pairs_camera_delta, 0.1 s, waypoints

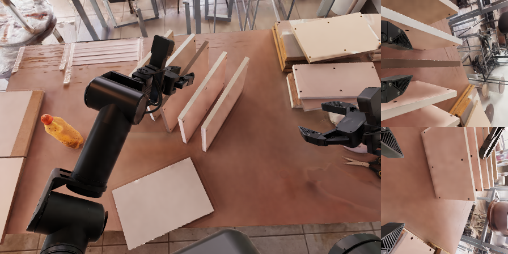R 346 -31 745, -50 -26 82, 74 -62 25, 103. L -20 -180 839, 43 -33 84, 86 44 -27, 45. Camera 871, -6 -42 -90

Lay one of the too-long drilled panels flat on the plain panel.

L: position x=-1 y=+0 z=+2 rotation rx=-0.2 ry=-0.1 rz=-0.4 grip=-45
